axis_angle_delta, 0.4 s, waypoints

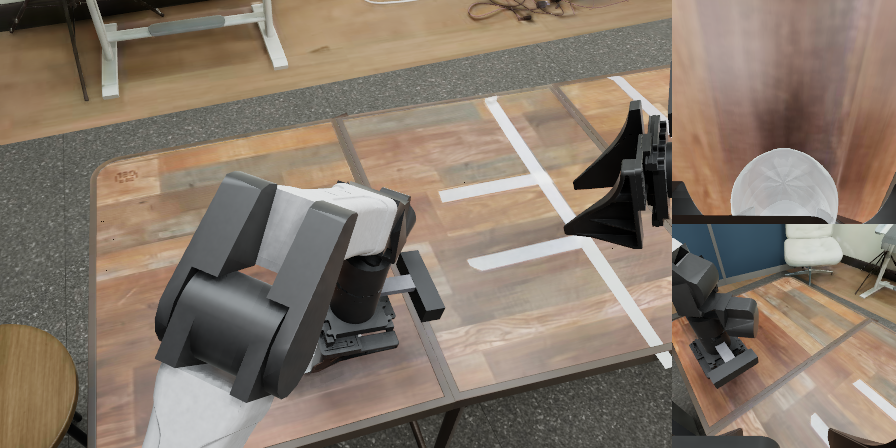R 331 -302 229, 55 72 -43, 79 -62 -2, 74. L 345 18 32, 1 14 -99, -100 -1 -1, 50. Camera -28 86 716, 63 -17 -76, -27 -96 0

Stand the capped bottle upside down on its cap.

right position: 0.0 0.0 0.0; rotation: -0.67 0.74 -0.09 0.1; gripper: 7.4
left position: 2.4 5.5 7.8; rotation: -0.85 -0.39 0.35 32.2; gripper: 3.3
